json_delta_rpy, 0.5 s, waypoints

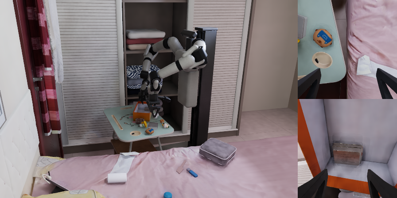R 234 -227 73, -20 -7 -98, 89 -44 -15, 55. L 356 238 183, 1 0 -100, 14 99 0, 79. Camera 927 1695 851, -33 -88 -34, -94 35 0

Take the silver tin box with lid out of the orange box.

{"right": {"position": {"x": -8.9, "y": 1.1, "z": -51.5}, "rotation": {"roll": -0.6, "pitch": -0.4, "yaw": -0.2}, "grip": 0.73}, "left": {"position": {"x": 0.2, "y": 0.0, "z": 0.2}, "rotation": {"roll": 0.0, "pitch": -0.1, "yaw": 0.1}, "grip": 0.89}}
